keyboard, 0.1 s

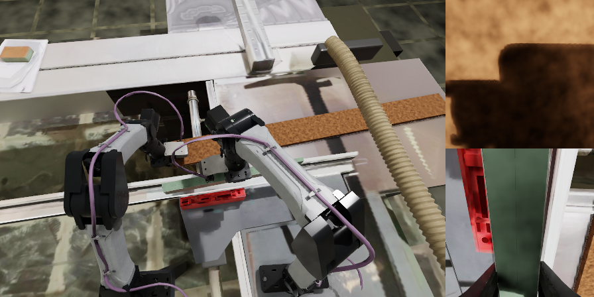R 51 612 199, 4 100 -7, -19 8 98, 27. L -186 777 304, 24 97 -1, 19 -6 -98, 30. Camera 760, 2 91 42, 100 -3 0

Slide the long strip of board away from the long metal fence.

R> a7 s12 x27 L> d11 l1 x1
